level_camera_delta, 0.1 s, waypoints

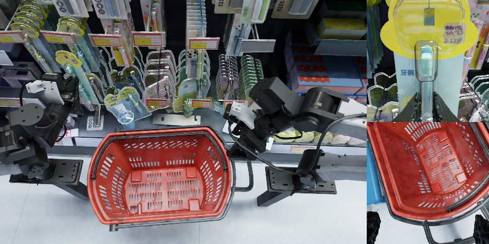R 149 654 261, -57 82 -7, 32 30 90, 82. L -300 596 423, 19 6 98, 98 -10 -18, 13. Camera 1222, 1 90 44, 100 -2 0

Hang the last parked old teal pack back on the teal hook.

R500500500500500499499 L498505508497498509487
